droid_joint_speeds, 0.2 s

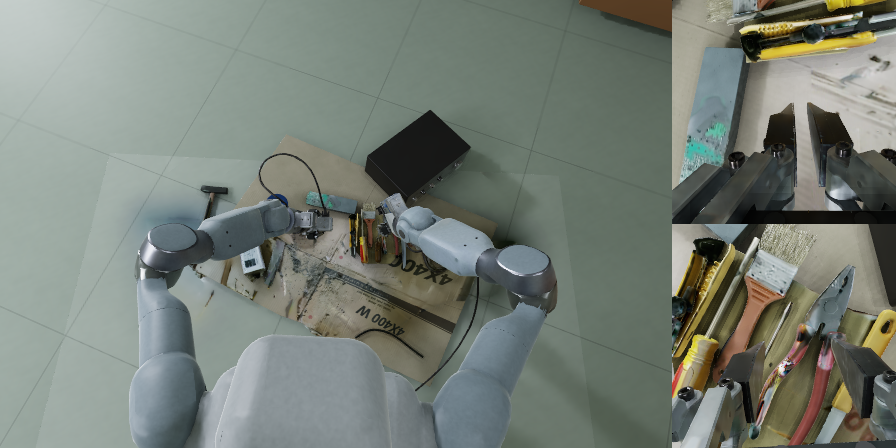R joints 4 58 -84 66 91 -26 9, 574 -171 84, 34 16 -93, 53 -84 5, 46. L joints -1 -68 85 -55 -40 0 20, 557 5 80, 24 -52 -82, -96 -2 -27, 9. Camera 55 -20 1461, 35 1 -94, 5 -100 1

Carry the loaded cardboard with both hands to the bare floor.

[0.15, -0.08, -0.34, -0.12, -0.66, 0.26, -0.79, 0.48, 0.00, 0.00, 0.00, 0.00, 0.00, 0.00, 0.00, 0.92]
